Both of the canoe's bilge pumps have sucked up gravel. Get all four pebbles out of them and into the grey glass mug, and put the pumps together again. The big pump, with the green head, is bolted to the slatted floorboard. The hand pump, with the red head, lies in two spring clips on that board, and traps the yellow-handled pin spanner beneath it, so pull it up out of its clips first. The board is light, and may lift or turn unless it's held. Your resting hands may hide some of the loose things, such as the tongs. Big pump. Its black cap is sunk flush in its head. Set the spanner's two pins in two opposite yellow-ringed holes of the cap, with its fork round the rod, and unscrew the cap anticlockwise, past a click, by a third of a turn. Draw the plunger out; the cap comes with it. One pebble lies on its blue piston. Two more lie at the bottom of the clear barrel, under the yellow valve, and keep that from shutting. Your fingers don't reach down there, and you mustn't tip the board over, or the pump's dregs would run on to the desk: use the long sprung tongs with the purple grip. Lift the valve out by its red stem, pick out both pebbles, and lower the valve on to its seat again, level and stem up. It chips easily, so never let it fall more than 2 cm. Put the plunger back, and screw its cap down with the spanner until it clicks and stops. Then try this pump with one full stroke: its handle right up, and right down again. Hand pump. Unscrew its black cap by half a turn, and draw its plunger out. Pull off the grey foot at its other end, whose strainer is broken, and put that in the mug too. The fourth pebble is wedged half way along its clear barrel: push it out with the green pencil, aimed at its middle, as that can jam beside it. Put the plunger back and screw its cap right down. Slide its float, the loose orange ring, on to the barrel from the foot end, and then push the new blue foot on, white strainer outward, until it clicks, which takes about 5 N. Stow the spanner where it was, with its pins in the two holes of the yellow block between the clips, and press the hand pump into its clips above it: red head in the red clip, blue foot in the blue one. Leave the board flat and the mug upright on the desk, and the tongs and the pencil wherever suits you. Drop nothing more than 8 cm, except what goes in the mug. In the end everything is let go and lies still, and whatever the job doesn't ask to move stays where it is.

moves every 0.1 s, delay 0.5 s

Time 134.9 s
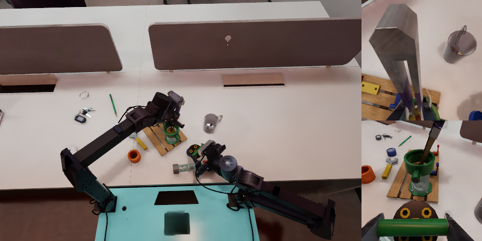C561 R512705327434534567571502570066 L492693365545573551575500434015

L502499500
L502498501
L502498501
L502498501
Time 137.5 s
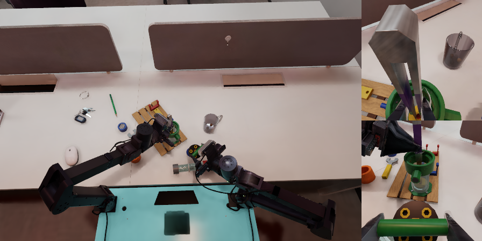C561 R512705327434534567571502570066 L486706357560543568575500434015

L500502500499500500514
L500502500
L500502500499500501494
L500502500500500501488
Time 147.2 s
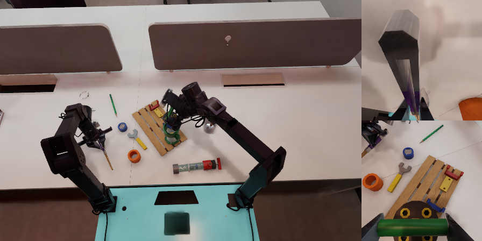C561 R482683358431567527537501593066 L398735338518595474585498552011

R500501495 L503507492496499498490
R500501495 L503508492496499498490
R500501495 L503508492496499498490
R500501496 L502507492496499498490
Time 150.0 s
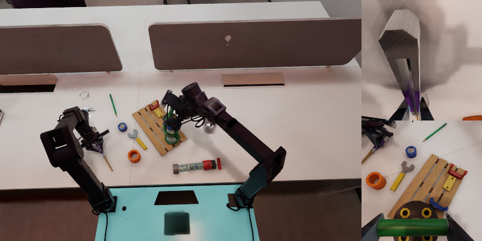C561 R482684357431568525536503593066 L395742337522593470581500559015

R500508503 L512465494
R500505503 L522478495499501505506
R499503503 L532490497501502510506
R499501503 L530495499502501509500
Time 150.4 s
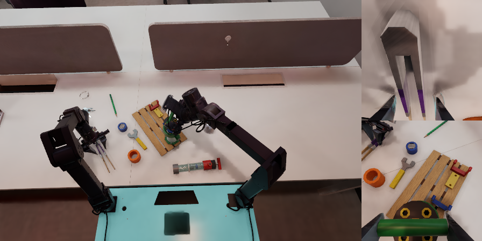C561 R482691356431568525536503593066 L395742337522593470581500559043

R500502502 L528498502505499509500
R500504502 L530499503507498510500
R500504502 L530498503506499508500
R500503502 L529499503507497507500
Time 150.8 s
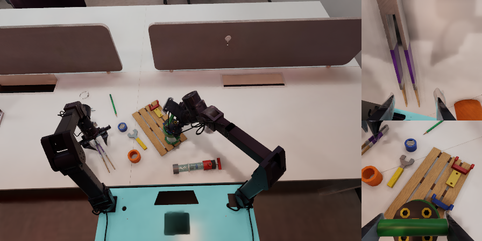C561 R482695356430567525536503593066 L401733339515595473582503557047

R500503502 L530499503509496508500
R500503502 L528499503509497507500
R500501502 L527499504509496506500
L525500504509495505500
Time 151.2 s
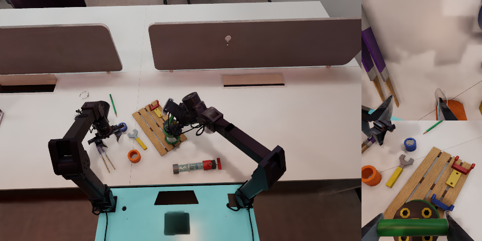C561 R482696356430567525536502593066 L413731343503598482583507555049

R500499502 L524500503509495504500
R500499502 L514500500505496503500
R500498502 L509500500504496502500
R500498502 L509501499504496502500
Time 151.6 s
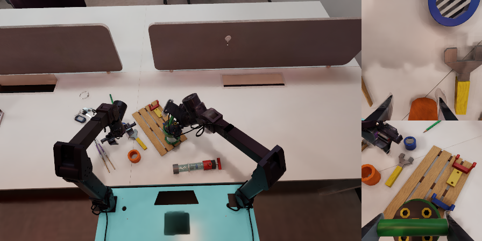C561 R482698356430567525536502593066 L425730347495600495582507557049

R500499502 L510501500504497502500
L508501498503497502500
R500498501 L504501498502498502500
R500498501 L503501498501498502500
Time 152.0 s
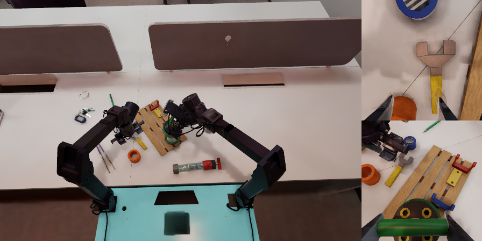C561 R482698356430567525536502593066 L434730350492599506579503561049

R500499502 L503501497501498502500
R500498502 L504502497501498501500
R500498501 L503502498502498501500
R499499501 L500502497
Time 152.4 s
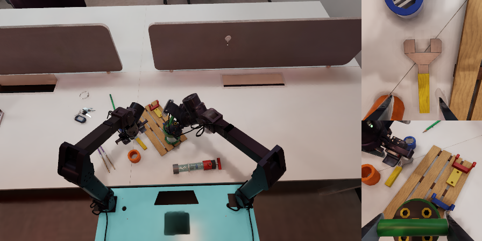C561 R482698356430567525536502593066 L438730352491599513577499564049

L497502496
R500498501 L496502496
R500498501 L496502495498500502500
R500499501 L496502495498500502500
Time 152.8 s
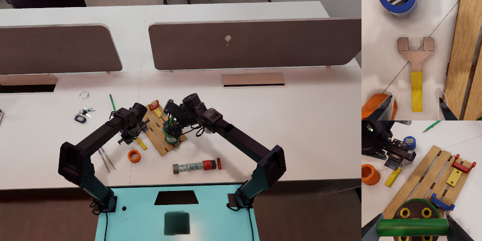C561 R482698356430567525536502593066 L441729353491598516575496566049

L496502495498500502500
R499498501 L496502495498500502500
R499498501 L495502495498500502500
R500498501 L496502496
R500498501 L497501497
R499498501 L498501497
R499498501 L498501497
R500498501 L498501498
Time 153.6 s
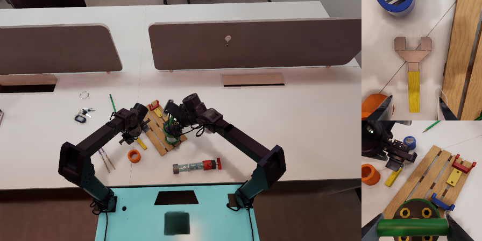C561 R482698356430567525536502593066 L441730353490598517575496566049

R500498501 L498501498
R500498501 L498501497
R500498501 L498501497
R499498501 L498501498
R499499501 L498501498
L498501497
R500502501 L498516498
R500506501 L498531498
R500508501 L499537500
R499508502 L500528502
R499510502 L500520502
R499512502 L500511501
R500514502 L499505499
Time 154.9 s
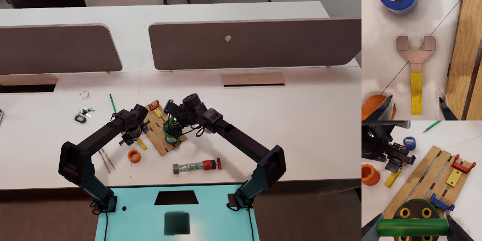C561 R482699356430567525536502593066 L441733352490598516575497566049

R500509502 L499502499
R500506501 L499502498
R500504501499500499523 L499502498
R500504501499500499523 L498502498
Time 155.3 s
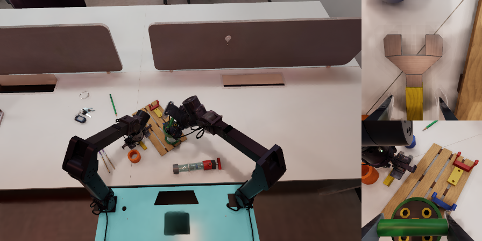C561 R482702356430567526536502593066 L441743352490598516575497566049

R500503501499500499520 L498502498
R501504501 L499501498
R501505501 L499501499
R502506501 L499501499
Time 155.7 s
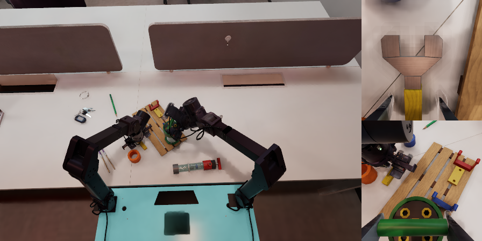C561 R482704356429566526536502593067 L441743352490598517575497566049

R502505501 L499501498
R507497498 L499501498
R512490496 L499501499
R513487494 L499501499
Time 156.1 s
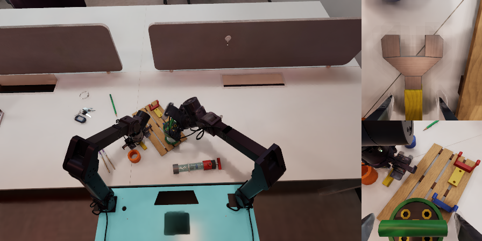C561 R482703357429566526536502593087 L441743352490598517575497566049

R509494496 L499501499
R508498496 L499501498
R508498496 L499501498
R508495497 L499501499
R507496497 L499501499
R507498497 L499501499
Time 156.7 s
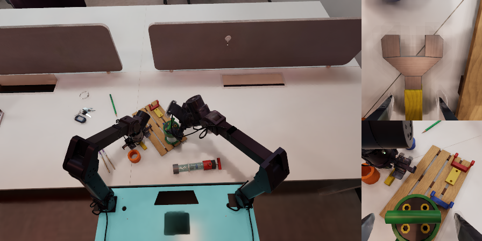C561 R485698356429565526536502593087 L441743352490598517575497566049

R507498497 L499501499
R506497497 L499501498
R505499498 L499501499
R504502499 L499501499
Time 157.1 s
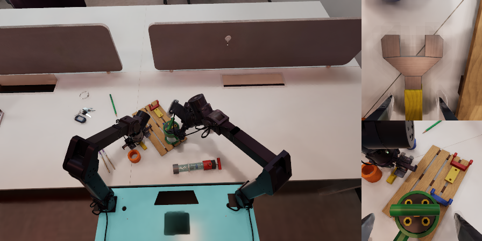C561 R487696355429565526536502593087 L441743352490598517575497566049

R503503499
R502503499
R502503499
R502504499
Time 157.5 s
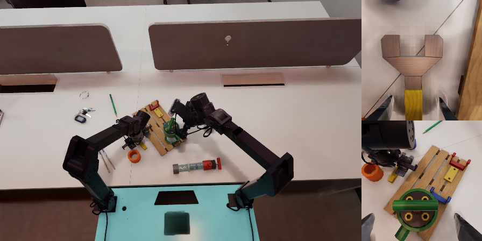C561 R488693354429565526536502593087 L441743352490598516575497566049

R502504499
R502503500
R502503500
R502503500
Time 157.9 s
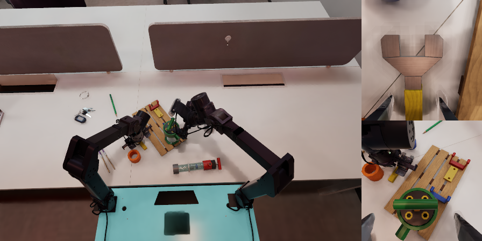C561 R489693354429566526536502593087 L441743352490598516575497566049

R501503500
R501503499
R501502500
R501502500
R501502500
R501502500
R501502500
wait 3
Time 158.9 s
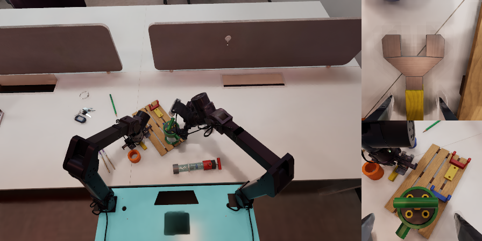C561 R489694354429566525536503593087 L441743352489598516575497566049

hold
R498501505494503500460 L500500500500500499460
R495500510488506500460 L500500500500500499460
R489506516482508501460 L501499500500500499465
R485513518479509501460 L502499500500500499482
R485519520478510500460 L502487500500500499482
R488519520478511500473 L502475500500500499482
R492517518481511500492 L510468493501503499490
R494516516483511500500 L517468486502505498490
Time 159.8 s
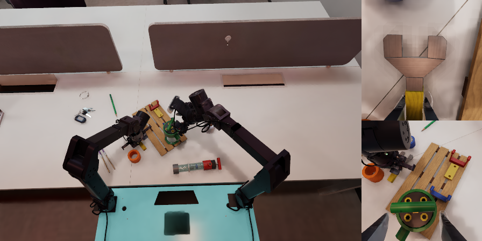C561 R487693357431568523540510591049 L440744352489598516575498566018

R496513512486509500500 L518474483501505499490
R497512510487508500500 L519477483502505499490
R498513510487508500500 L522478480502506499490
R498515511487509500500 L525477478503507499490
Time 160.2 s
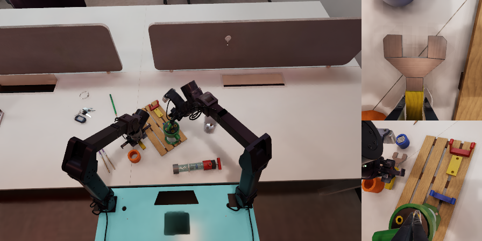C561 R482699365434574514551531580000 L440739351489598515575498566018

R499511505490506500500 L516484487503504499490
R500511505490506500500 L515484487502504499490
R499512507489507500500 L520481484502505499490
R500517508487508500500 L526477479503507499490
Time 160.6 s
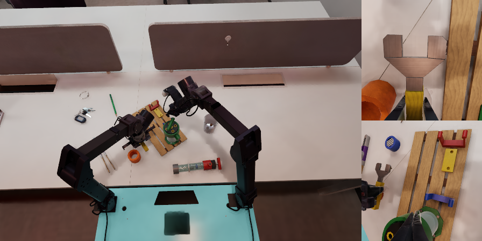C561 R480704371436577509561542567000 L447730345491598517581497559018

R501512504490506500500 L516483486502504499490
R501511504491506500500 L516484487502502499490
R500513506490507500500 L522482485502503499490
R501518507487508499500 L529479481502504499490
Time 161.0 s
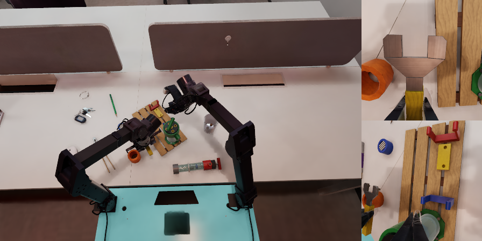C561 R480708375438578506566549556000 L455724339493598519585496552018

R501514503490506499500 L518486488
R502512502491506500500 L518487489500500500490
R501513504490508500500 L524485488
R502518506487509500500 L531483484500501499490
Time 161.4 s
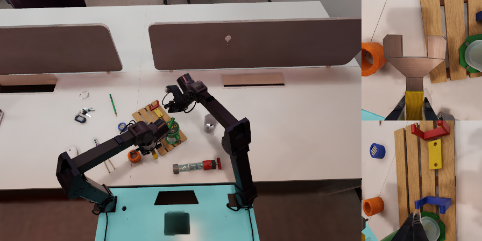C561 R480714378439579502572555543000 L465717332495597522589494544018

R502514503490506499500 L519488489
R502513503490506499500 L521491494
R502514505489508500500 L529491496499499501490
R502519505487509500500 L537491495498499501490
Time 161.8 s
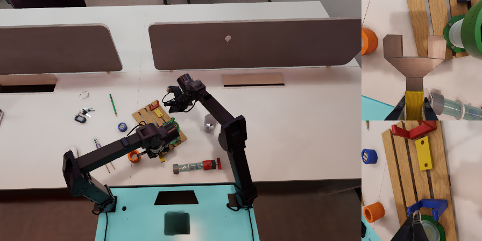C561 R481718380440580499576557532000 L472712328496597522591494542018

R498523503488508499500 L530498507497499501490
R494521501491506499500 L521503517496499501490
R492519499493504500500 L516505521496500502490
R493512499495503501500 L510502513497501501490
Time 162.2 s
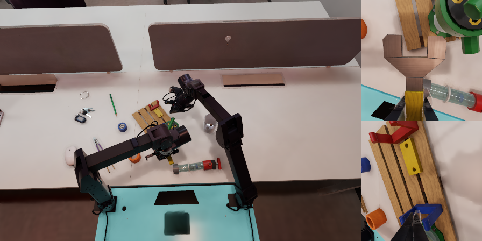C561 R481724383441581495579559518000 L482708325496597522591495541018

R492511499497502501500 L504500503
R490511498 L501498498
R489512497 L502497498
R491512496 L502497498
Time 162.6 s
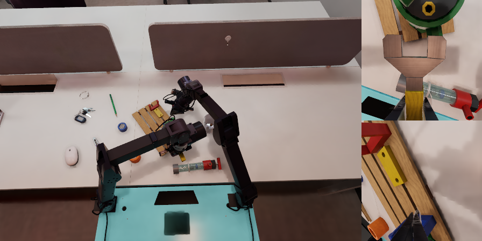C561 R481732385442581490581558503000 L493708329494598519591498542018

R495508498 L501498498
R498508499 L501498498
R499509499 L501498498
R499510498 L501498498
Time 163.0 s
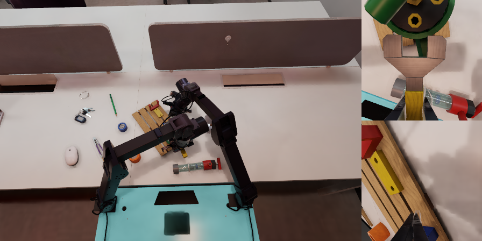C561 R478736385441580490581559500000 L495709332493598517591499541018

R500511498 L501498498
R500510498 L501498498
R500509498 L501498498
R501509498 L501498498
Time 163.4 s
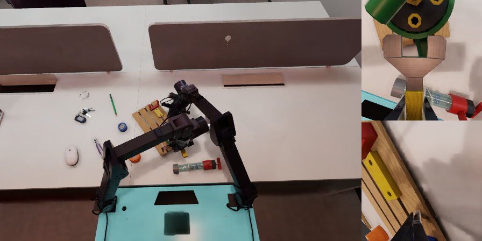C561 R477738384441580490581559500000 L495709332493598517591499541018

R501509498500500497500 L501498498
R501509498500500497500 L501498498
R501509498500500497500 L501498499
R501509497499500497500 L501498499
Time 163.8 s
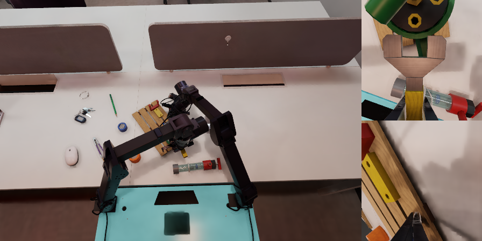C561 R476739384439579489579561500000 L495709332493598517591499541018

R501509497499500497500 L501498499
R501508497499500497500 L501498500
R501508497499500497500
R501508497499500497500
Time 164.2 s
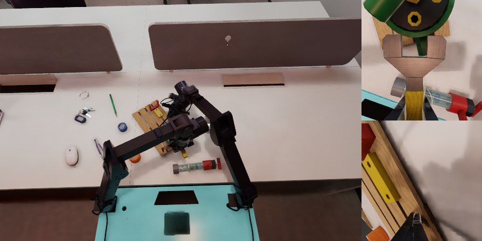C561 R476739384439578489579562500000 L495709332493598517591499541018

R501508497499500497500
R501508497499500497500
R501508497
R501508498
R501508498
R501508497
R501508497
R501508498
R501508498 L497501505
R501508497 L494503510499499500490
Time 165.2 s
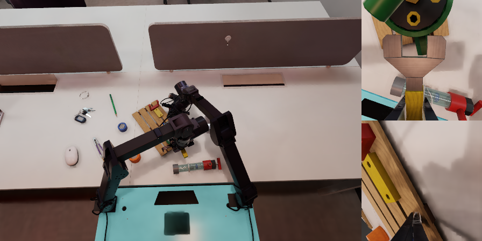C561 R476739384439579489579561500000 L495709332494598517591499541018

R501508497 L492502514
R501508497 L493501516
R501508498 L496501511
R501508497 L499501509
R501508497 L499501508
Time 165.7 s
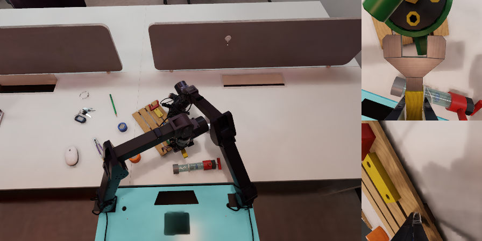C561 R476739384439579490579561500000 L494709332493598516591500541018

R501508497 L498501509
R501508497 L498503508
R501508498 L499504508
R501508497 L499504508
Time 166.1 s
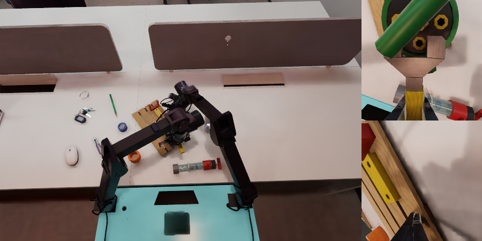C561 R476739384439579490579561500000 L491709337493599516591500542018

R501508497 L500504507
R501508497 L501504504
R501508498 L501503502
R501508497 L501503501
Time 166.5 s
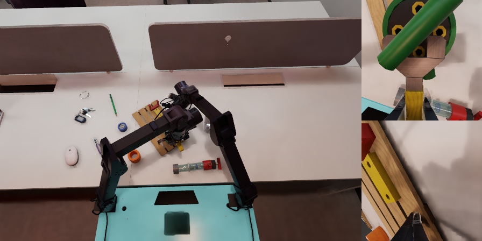C561 R476739384439579490579561500000 L490709339493599516591499542018

R501508497 L501503501
R501508497 L501503501
R501508498 L501503501
R501508498 L501502501
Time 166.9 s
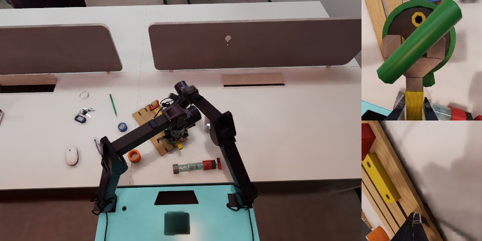C561 R476739384439579490579561500000 L490709341493599516591499542018

R501508497 L501503501
R501508497 L501503501
R501508498 L501502501
R501508498 L501503501
R501508497 L501503501
R501508497 L501503501
R501508497 L501503502501499500490
R501508498 L502503502
R501508498 L502504502
R501508497 L501505502
R501508497 L501506502
R501508497 L500507501
R501508497 L500507501
R501508498 L500507501
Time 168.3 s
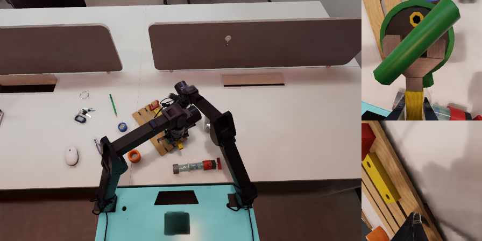C561 R476739384439579490579561500000 L490710341494599516591499542018

R501508497 L500504501
R501508497 L500502500
R501508498
R501508497
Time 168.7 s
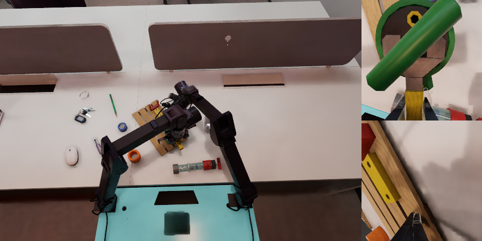C561 R476739384439579490579561500000 L490712342493598516591499542018

R501508497
R501508498
R501508497
R501508497
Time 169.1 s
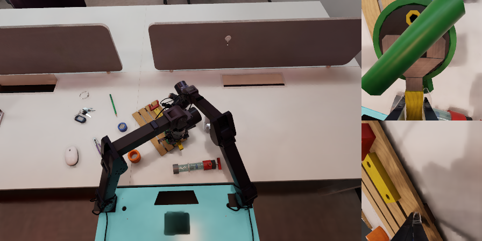C561 R476739384439579490579561500000 L490713342493598517591499542018

R501508497
R501508497
R501508497
R501508498
R501508498
R501508497 L495500499500509501490
R501508497 L491500497500517501490
R501508498 L490500497499522500490
R501508497 L490500497499523500490
R501508497 L490500498499524500490
R501508498 L490500499499524500490
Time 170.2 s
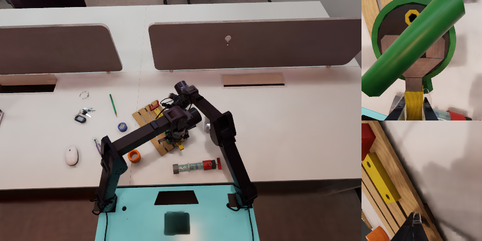C561 R476739384439579490579561500000 L490713342494598517591499541018

R501508498 L489499500499523500490
R501508498 L489500500499523500490
R501508497 L489500501500523500490
R501508497 L489500501500524500490
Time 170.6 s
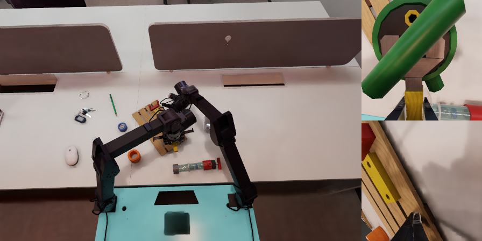C561 R476739384439579490579561500000 L487713341498598519598499517018

R501507498 L489500503500524501490
R501507498 L490500503500524501490
R501508498 L490500504500524501490
R501507498 L490500505500524500490
